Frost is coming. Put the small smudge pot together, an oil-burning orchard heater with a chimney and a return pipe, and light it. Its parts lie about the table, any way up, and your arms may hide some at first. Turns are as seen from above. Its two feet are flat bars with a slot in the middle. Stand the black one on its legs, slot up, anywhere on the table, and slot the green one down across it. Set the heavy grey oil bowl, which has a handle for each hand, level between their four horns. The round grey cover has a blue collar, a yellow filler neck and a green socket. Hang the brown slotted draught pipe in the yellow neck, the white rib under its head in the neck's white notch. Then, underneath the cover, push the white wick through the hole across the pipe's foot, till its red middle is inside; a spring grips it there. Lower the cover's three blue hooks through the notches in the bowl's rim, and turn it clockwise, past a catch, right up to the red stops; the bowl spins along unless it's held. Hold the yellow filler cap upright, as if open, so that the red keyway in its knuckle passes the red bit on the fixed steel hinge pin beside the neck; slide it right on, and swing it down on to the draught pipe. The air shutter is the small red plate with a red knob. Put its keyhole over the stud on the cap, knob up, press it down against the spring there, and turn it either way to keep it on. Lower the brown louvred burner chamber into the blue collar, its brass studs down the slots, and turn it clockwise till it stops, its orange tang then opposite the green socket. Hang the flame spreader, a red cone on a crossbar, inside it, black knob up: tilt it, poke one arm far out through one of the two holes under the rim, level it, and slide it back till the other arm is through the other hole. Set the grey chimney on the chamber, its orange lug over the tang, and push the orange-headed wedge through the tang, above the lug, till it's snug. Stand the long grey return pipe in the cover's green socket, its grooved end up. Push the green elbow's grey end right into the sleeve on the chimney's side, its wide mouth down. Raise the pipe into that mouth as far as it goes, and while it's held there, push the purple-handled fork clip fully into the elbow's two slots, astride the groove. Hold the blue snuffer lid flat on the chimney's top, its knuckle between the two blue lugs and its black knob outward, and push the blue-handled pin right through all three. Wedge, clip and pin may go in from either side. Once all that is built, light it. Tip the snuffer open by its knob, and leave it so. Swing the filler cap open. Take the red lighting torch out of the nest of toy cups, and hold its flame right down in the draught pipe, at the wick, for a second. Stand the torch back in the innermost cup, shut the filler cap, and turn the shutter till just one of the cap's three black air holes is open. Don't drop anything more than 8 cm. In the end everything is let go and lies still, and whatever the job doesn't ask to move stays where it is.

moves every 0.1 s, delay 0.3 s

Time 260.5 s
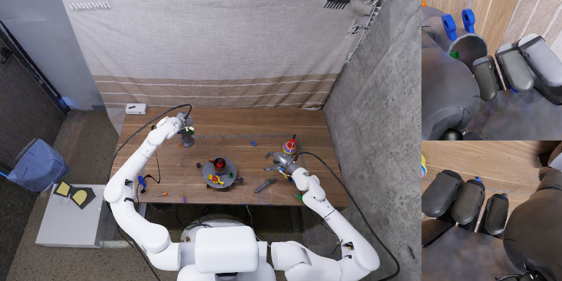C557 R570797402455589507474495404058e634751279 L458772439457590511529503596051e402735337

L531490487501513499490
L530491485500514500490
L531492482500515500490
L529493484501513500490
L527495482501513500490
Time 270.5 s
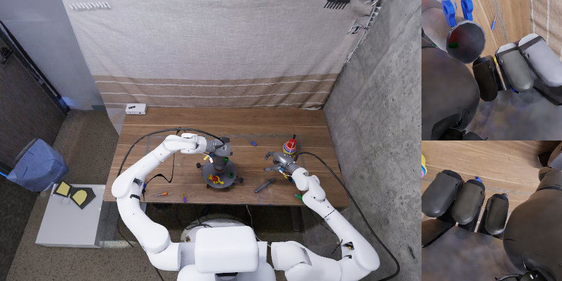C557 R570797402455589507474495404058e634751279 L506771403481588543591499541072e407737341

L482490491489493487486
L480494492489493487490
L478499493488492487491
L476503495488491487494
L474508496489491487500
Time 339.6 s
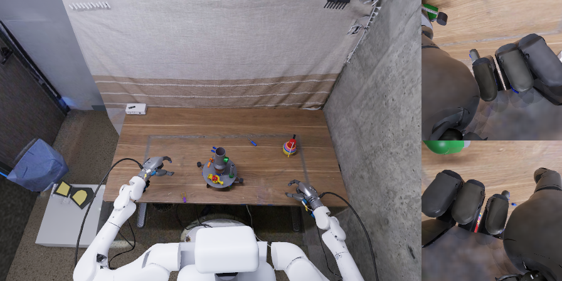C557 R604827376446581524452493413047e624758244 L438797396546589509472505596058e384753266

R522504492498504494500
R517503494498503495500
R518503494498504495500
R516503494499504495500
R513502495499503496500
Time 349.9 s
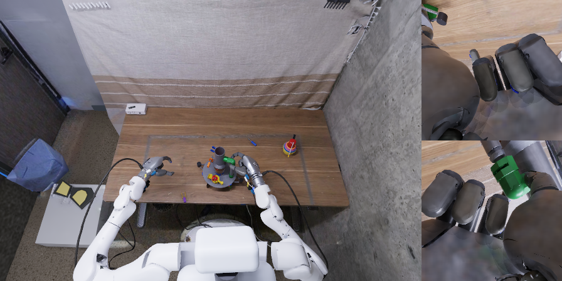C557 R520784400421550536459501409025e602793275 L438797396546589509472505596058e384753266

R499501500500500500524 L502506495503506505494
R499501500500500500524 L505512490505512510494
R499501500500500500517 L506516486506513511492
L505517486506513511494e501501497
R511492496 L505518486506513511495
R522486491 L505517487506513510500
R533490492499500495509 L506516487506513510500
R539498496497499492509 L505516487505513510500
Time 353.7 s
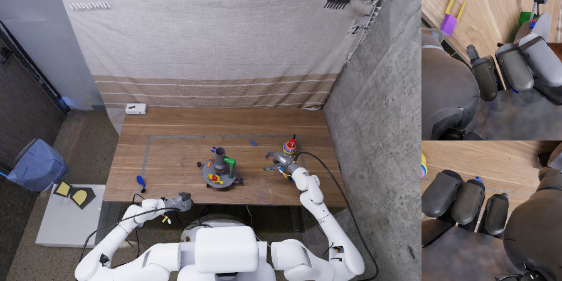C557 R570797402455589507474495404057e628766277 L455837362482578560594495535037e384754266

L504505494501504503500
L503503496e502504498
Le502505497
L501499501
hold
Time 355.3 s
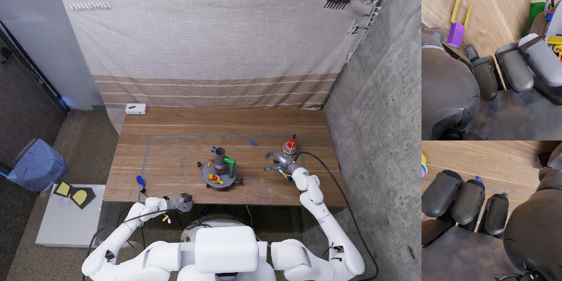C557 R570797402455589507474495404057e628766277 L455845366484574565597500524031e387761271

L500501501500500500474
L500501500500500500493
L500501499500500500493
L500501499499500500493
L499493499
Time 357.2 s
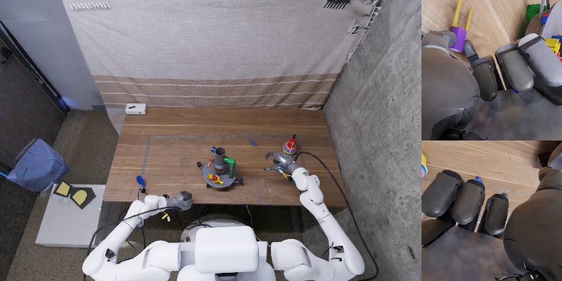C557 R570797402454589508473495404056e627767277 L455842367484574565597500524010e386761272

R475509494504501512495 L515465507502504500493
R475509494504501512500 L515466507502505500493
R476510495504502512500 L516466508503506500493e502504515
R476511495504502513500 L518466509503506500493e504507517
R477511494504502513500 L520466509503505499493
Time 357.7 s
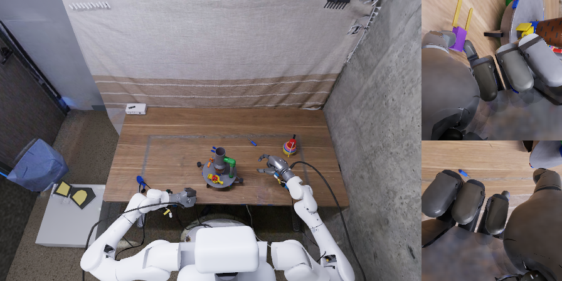C557 R559800401438576518470499405045e620777269 L462828368490574566599499516010e385758277

R476511494504502512500 L525472510503507499493
R475511495504502513500 L530478509503509499493
R476510495504501512500 L531481509503509499493
R477512495504501512500 L533484509503510499493
R476511495504502513500e475515493 L536487509503510499493
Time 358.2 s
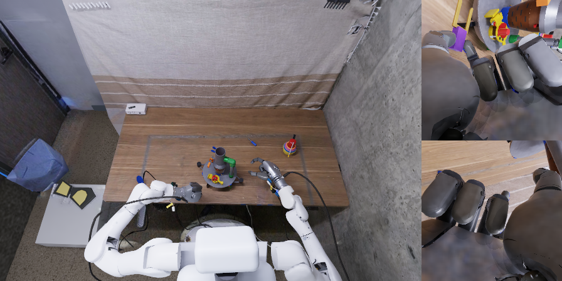C557 R549803399424559527467500406045e610785262 L472814370497572569600498505010e386759287

R476511495504502512500e474515494 L536489509502510499493e511501536
R476509496504502512500 L536487509502510499493e511496537
R476509496505502513500 L535485509503510499493
R476510496504501512500 L534484508503510499493
R484508498502500507500 L532481508502510499493
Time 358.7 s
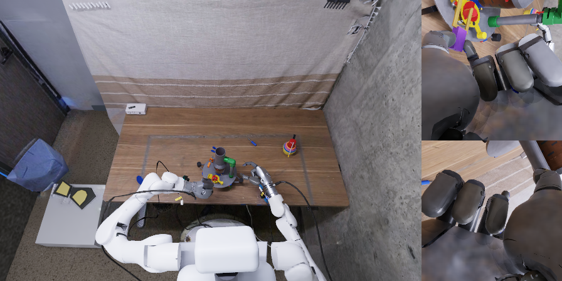C557 R538807396414539534463501407045e600791259 L488808374510570571599497489010e392763303

R494503500 L531478508502509499493e513486535
L528478508502508499493e510481532
L517486506502505500493
L513489505502504500493
L513489504501504500493
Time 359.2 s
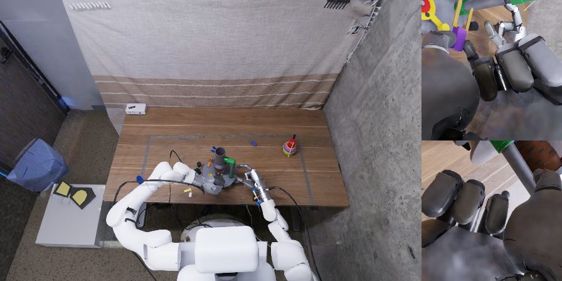C557 R531810395411526537462501407045e593795259 L504800377523567570596496472010e399761319

L514488504501504500493e503483516
L511490504501503500493e500480514
L507493504501502500493
L506494503
L507494502500502500493
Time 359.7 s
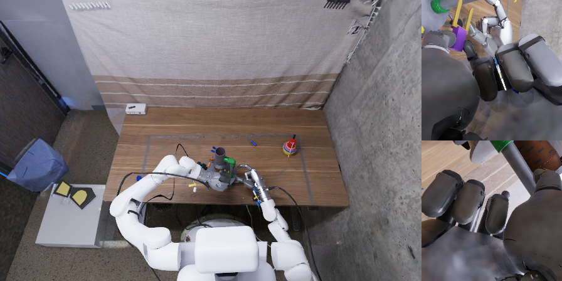C557 R531810395411526537462501408045e593795259 L511794379529566569594496465010e402756328

L506494502501502500493e500487508
L506494502501502500493e499485507
L504496502
L503497502
L502499501
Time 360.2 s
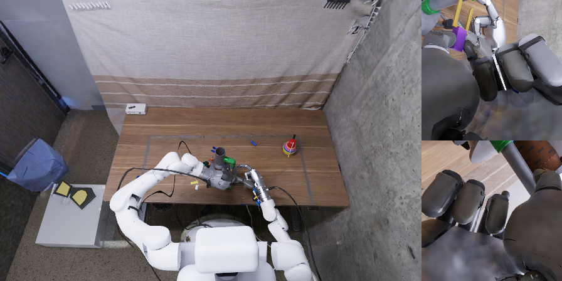C557 R531810395411526537462501408045e593795259 L514791380531565569593496463010e403752331

hold
hold
R493502502500501500496
R488503504
R487504504
R490503504
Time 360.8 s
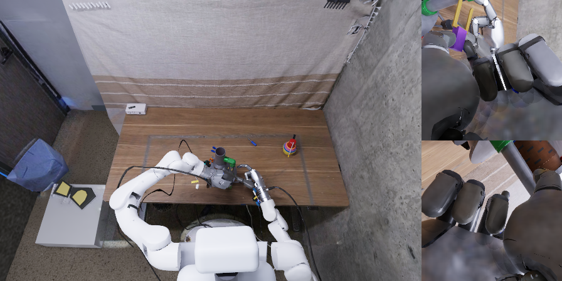C557 R530810396411526537462501408044e593795260 L515791380531565569592497462010e403750333

R492503503
R496502501
R496503502499500500494
R495503503499500500494
R493503503
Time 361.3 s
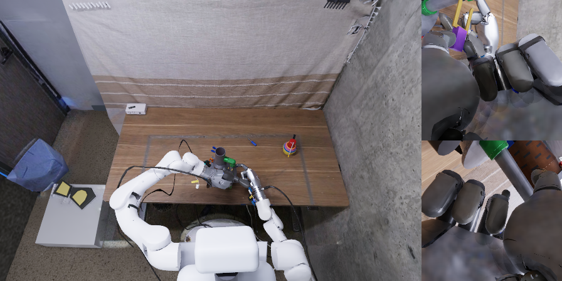C557 R525810397411525538461501408041e590797261 L515791380531565569592497462010e403750333

R494503502
R497502501500500499467
R499501501500501499467
R500501500500500500485
R500501500500500500485
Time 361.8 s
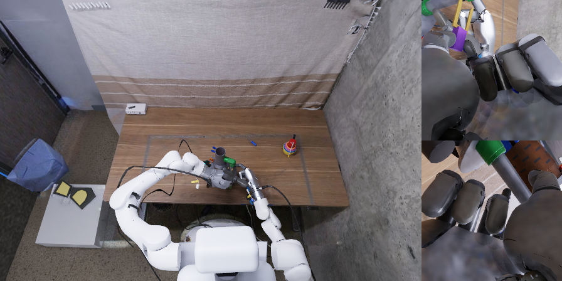C557 R523811398411525537461500408026e589797262 L515791380531565569592497462010e403750333

R500501500500500499485
hold
hold
hold
hold
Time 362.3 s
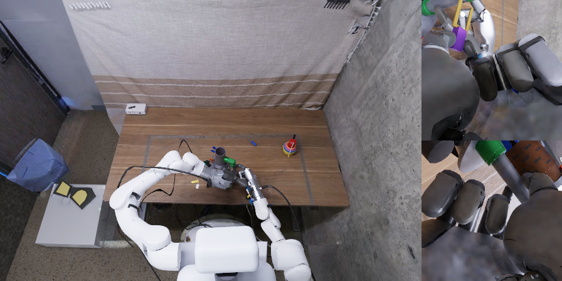C557 R523811398411526538461500408019e588798263 L515791380531565569592497462010e403750333

R501500500
R501498501
R500496501
R501494501
R501492500
R501490500
R501488500
R501486501
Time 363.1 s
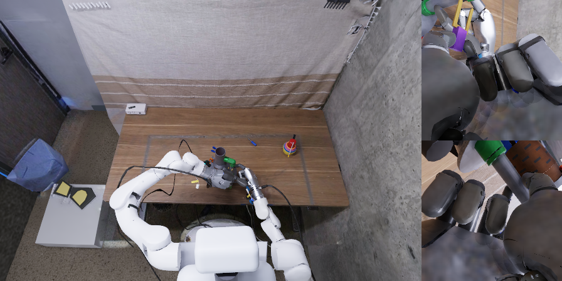C557 R522811398411527538461500408019e588798262 L515791380531565569592497462010e403750333

R501485501
R501489501
R501492500
R501494500
R500496500
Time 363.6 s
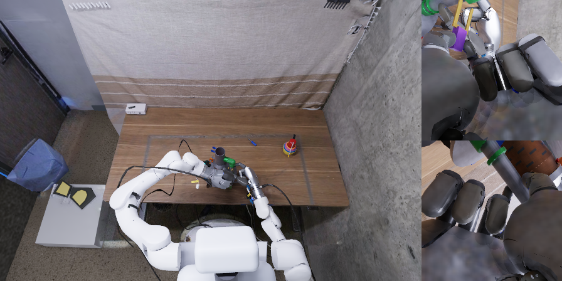C557 R523807398411527538461500408019e589797262 L515791380531565569592497462010e403750333

R500496501
R501496501
R500497500
R500497500
R500498500
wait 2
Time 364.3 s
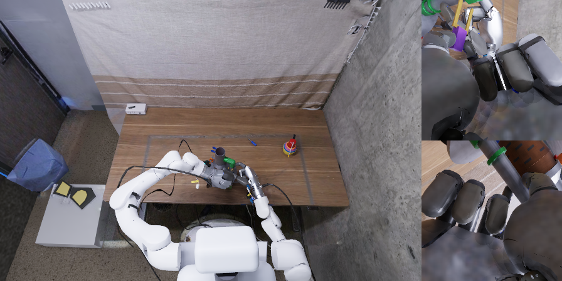C557 R523806398411526538461500408019e589797261 L515791380531565569592497462010e403750333

L502499503499501498493
L504498505498501496493
L503499506
L502501504
L502501503e500493503
L502500503e499491504
L500500503
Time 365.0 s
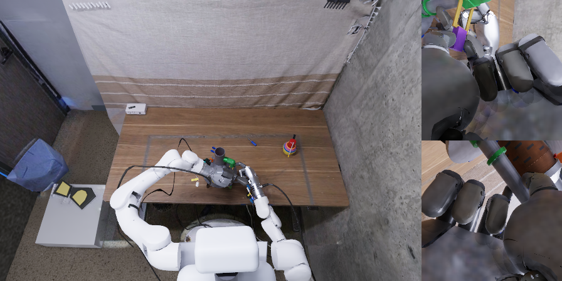C557 R523806398411526538461500408019e589797261 L516790382534565568592493461010e403750333

L501500504
L501500505
L501500506
L500500505
L500500502
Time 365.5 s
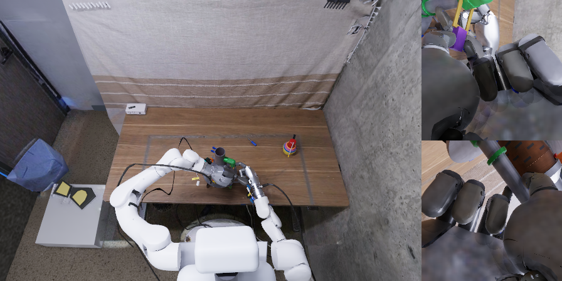C557 R523806398411526538461500408019e589797261 L517790383534566567592492461010e403748334

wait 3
L502499505500500499493
L503499508501500498493
L504499508
L504500508
L503499505
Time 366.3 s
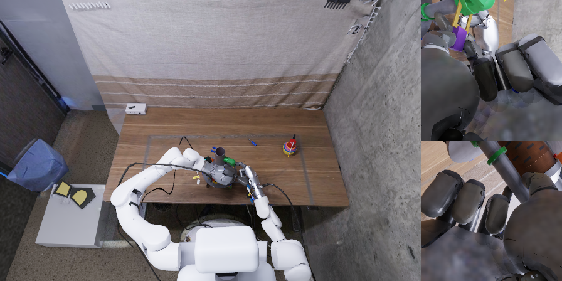C557 R523806398411526538461500408019e589797261 L517790385535565568592492461010e404748335

L502499504
L503499505
L503500506
L503500506
L502500503
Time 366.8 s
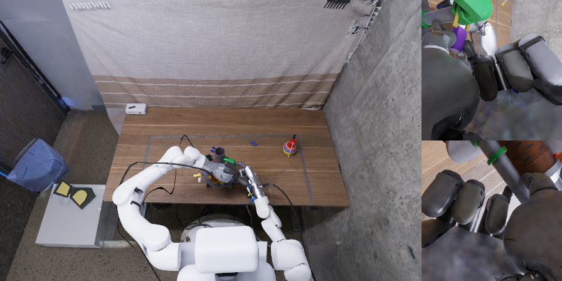C557 R523805398411526538461501408019e589797261 L519790388535564568592491461010e406748336

hold
hold
hold
hold
hold
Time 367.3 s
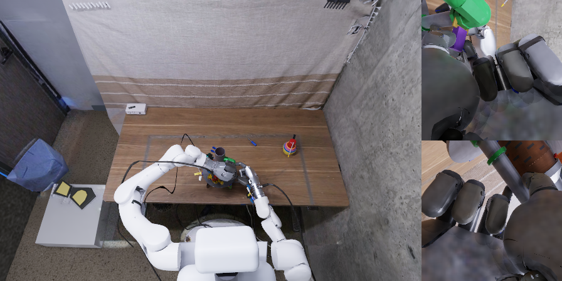C557 R523806398411526538461500408019e589797261 L519790390535564568592491461010e407748338

hold
R500500500500500500525
R500500500500500500525
R500500500500500500518
R503503502 L500499498
R503503502
R503502501
R502501501
hold
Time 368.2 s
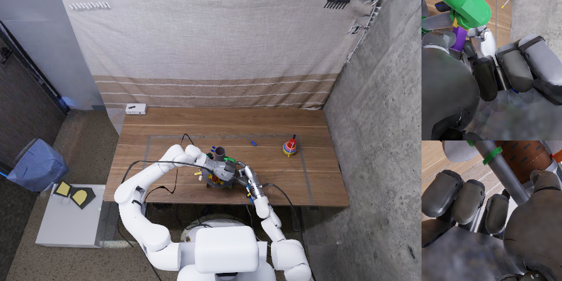C557 R522805398411526537461501408038e589797261 L519790390535564569592492461010e407748338

hold
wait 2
R513497494 L500500500500500500523
R526493489 L500500500500500500523
R535492491497499493512 L500500500500500500514
R537492495495498488512
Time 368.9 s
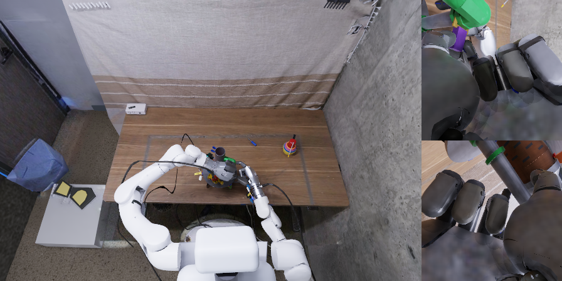C557 R523805398411526538461500408038e590797261 L519790390535564568592491461011e407748338

R525490499498498491506
R523492502496498489508 L493492490
R527495503493497484508 L487483481
R533489506494497482507 L475489490498495495500
R533488506494497483500 L466501501495490491500
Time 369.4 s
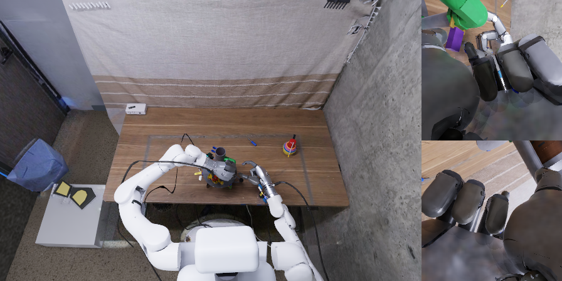C557 R538803396414539534463499407050e600791258 L519789389535564568592491461027e406748337

R521491505497498489500 L473509504495491495500
R519491505497498490500 L476512506495492495506
R522495503494497487500 L474512510495490491506
R521492505496498488500 L473515510495490493500
R520491505496498488500 L473517509494491493500
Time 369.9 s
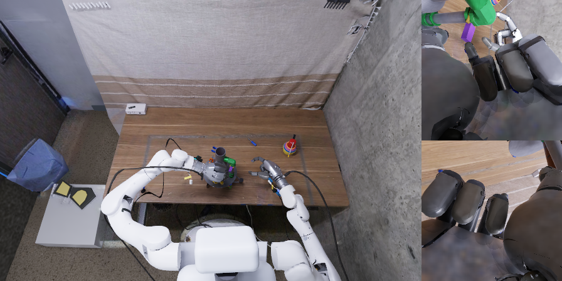C557 R551801398426563524468498405058e612784263 L508786386535564568594481471029e396747325

R523494504495497486500 L470515510493490491500
R520492505497498489500 L472515510494490493500
R522494505496498489500 L472515509494490493500
R526496504493497485500 L469515509494489491500
R522493506496498488500 L473515508495491494500
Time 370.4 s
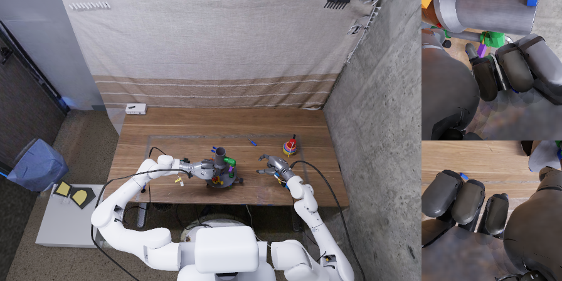C557 R562799400442580514471496404058e621775271 L496791392534565568593464488032e389748313

R509494504499500495500e503496507 L472515505494490493505
Re498503501 L469512506493488490505
R498500500 L473514505495491494500e497506483
L473514503495491494500e498507483
L468510504493489490500
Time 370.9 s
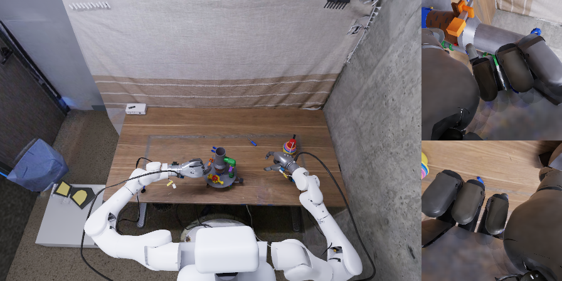C557 R571797402455589508473495404058e626768277 L483794395533565568586449507035e385747304

L473512503494492494500
L473513502495491494500
L469509502494488490500
L474511500494491494500e499504485
L474512498494492494500e499506485
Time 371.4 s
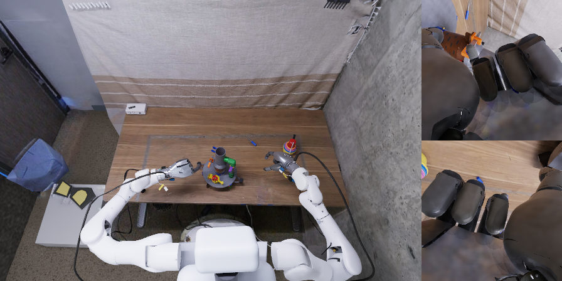C557 R570797402455589507473494404058e626769277 L470798398531567568575439525036e383747296

L468508500494489490500
L474511499495491494500
L474512496494492494500
L469508496493489490500e499500484
L475510498495492495500e500505485
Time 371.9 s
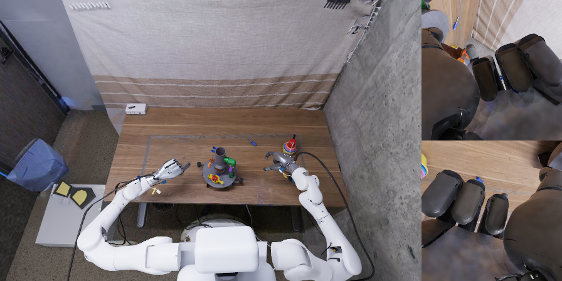C557 R570797402455589507473494404058e626769277 L456800399530567567559431542036e382746289

L476510494494492494500
L469506494493488490500
L475509495495492494500
L476512491494493495500e500503485
L469507491493489491500e500502480
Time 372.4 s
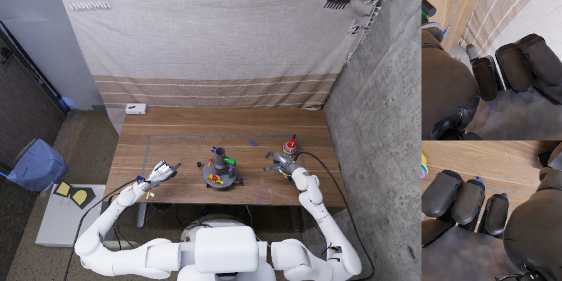C557 R570797402455589507473494404058e626769277 L444801398530568566540428556036e381745284

L475507493495491493500
L477510490495492493500
L470509490493489490500
L476511491494492494500e503515476
L477514489494493494500e505525470
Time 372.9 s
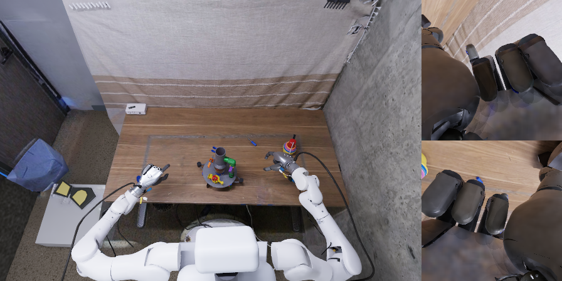C557 R570797402455589507473494404058e626769277 L431803395530570565520429567036e381744277

L469511491495489490500
L473509494496490493500
L477516490495492493500e508520478
L474520488494491492500e511526475
L472520489495490492500
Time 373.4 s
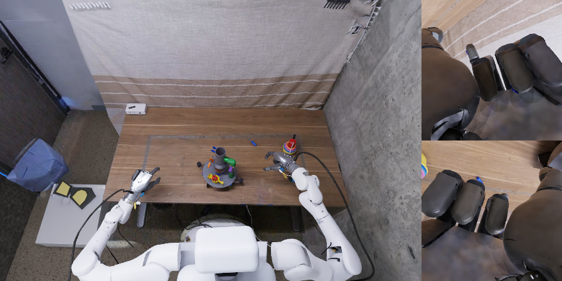C557 R570797402455589507473494404058e626769277 L418807391530571564498434575036e383750267

L474519490496491492500
L475525487495491492500
L475529485494491492500e514523483
L485519490496494495500e514521485
L483516492498493495500
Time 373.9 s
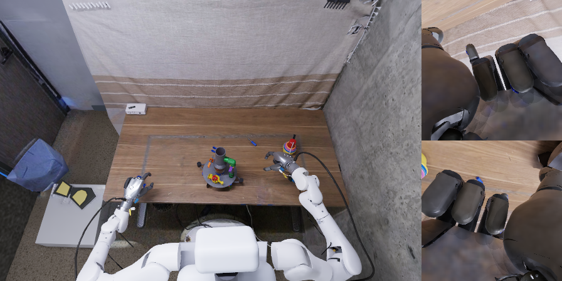C557 R570797402455589507473494404058e626769277 L406816386530572563478441578036e387758259

L478518491497492493500
L476525487495491493500
L485519490496495495500e510513493
L489516492497496496500e511514494
L486512494498495496500
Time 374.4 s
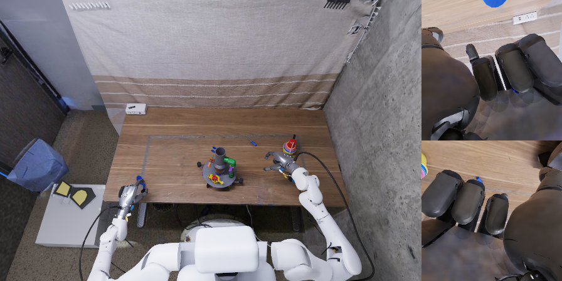C557 R570797402455589507473494404058e626769277 L396826380530572562461450577036e392766254

L487512494498495496500
L490511495498496497500
L493511495497497497500
L495509496498498498500
L496508496499499498500e507508498
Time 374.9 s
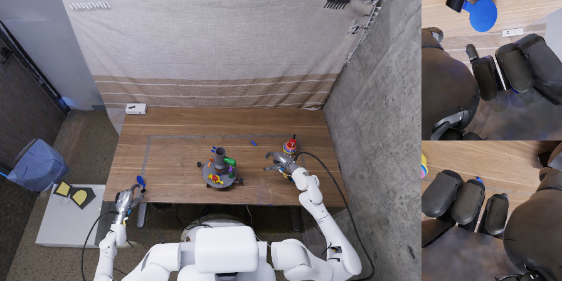C557 R570797402455589507473494404058e626769277 L390832377531573562452456576036e396770252

L496507496499499498500e507508497
L493506497499497498500
L494505497499497499500
L497505497
L499503498
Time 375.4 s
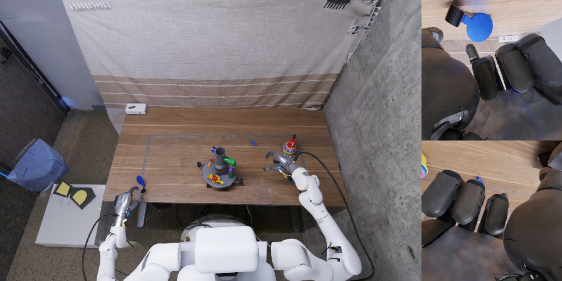C557 R570797402455589507473494404058e626769277 L388836375532573561447460575036e398773252

L499502498
L499502498
L500502498
L500502498
L500502499
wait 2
L504508506499497500500
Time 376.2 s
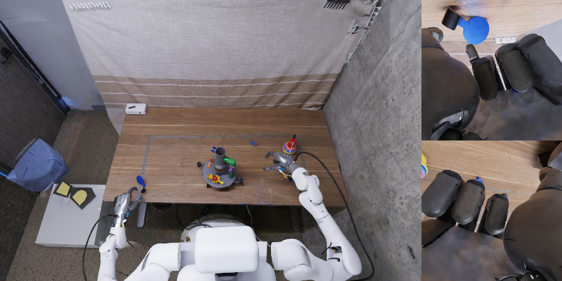C557 R570797402455589507473494404058e626769277 L386837374531573561446461574036e399773252

L508515513499493500500
L513515515500493499496
L513513514501494499500
L508507509501497500500
L506504507
L504505508
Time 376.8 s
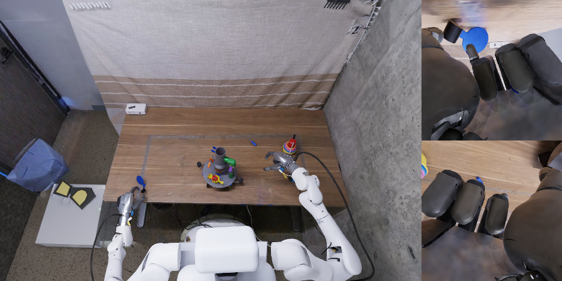C557 R570797402455589507473494404058e626769277 L388842378525574563439462570036e402777251

L503504506500500500466
L502501503500500500466
L501500501500500500488
L501500501500500500488
L501500501500500500488
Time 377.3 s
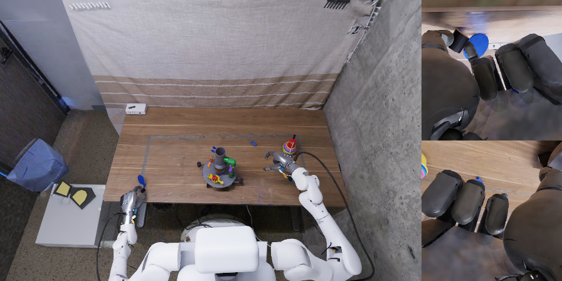C557 R570797402455589507473494404058e626769277 L390845381524573563438462568015e405780253

L501489501
L501478501
L500482500
L499492499
hold
hold
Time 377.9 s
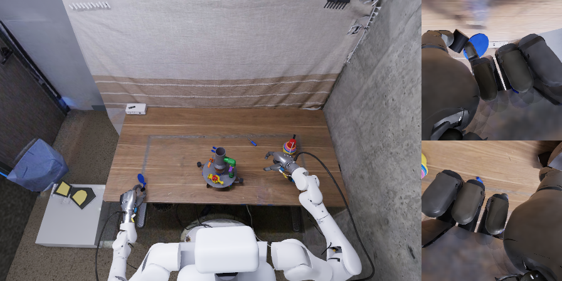C557 R570797402455589507473494404058e626769277 L390841382524573563437462568015e404779251

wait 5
L499498500496504505490
L498497500492508511490
L497494501491509514490
L497494501491509514490
L498495500491509514490
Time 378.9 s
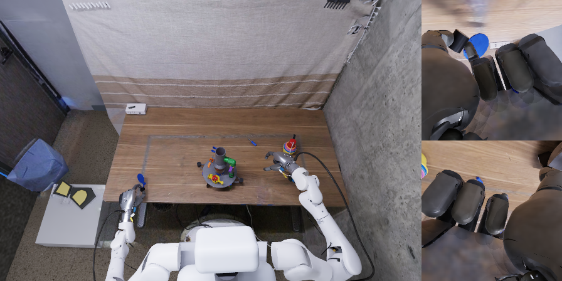C557 R570797402455589507473494404058e626769277 L390840381523577559442462572015e402776250

L497495500491509514490
L498495500491510514490
L498495500491510514490
L497496501490509514490
L497496501490509514490
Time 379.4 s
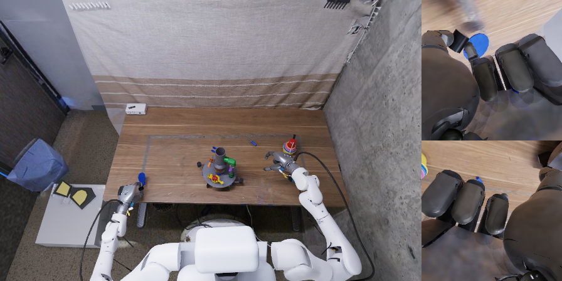C557 R570797402455589507473494404058e626769277 L389837382511590542464464586015e393764251

L498496501491509514490
L498497501491509513490
L498498500491509513490
L497497501491510514490
L498498501491510514490
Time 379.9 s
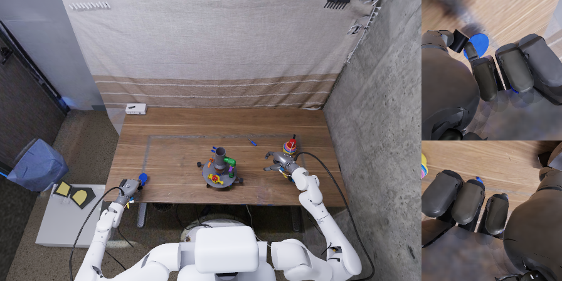C557 R570797402455589507473494404058e626769277 L388836382494597524486475596015e386753257

L498498502491509514490
L498499501490509514490e497495515
L498499501490510513490e499498516
L499499505493508511490
L498501505495507510490
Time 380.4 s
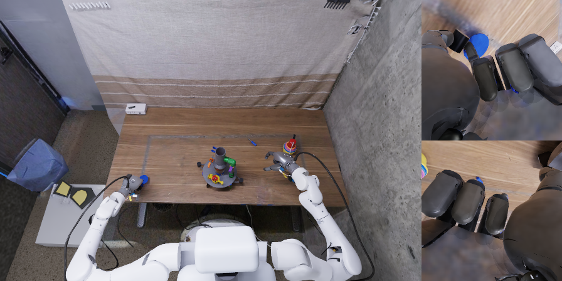C557 R570797402455589507473494404058e626769277 L386836382473596509506492600015e382745265

L499506501497504506490
L499508500e503516500
L498509500e505524496
L501504503
L500501502500500500523
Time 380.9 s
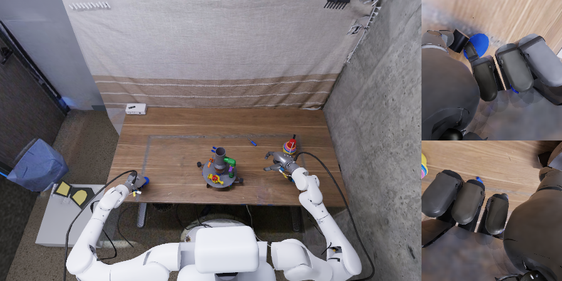C557 R570797402455589507473494404058e626769277 L386837382459591503518504598015e381743271

L499501500499500500523
L499501499499500500514e501506499
Le501506498
hold
hold
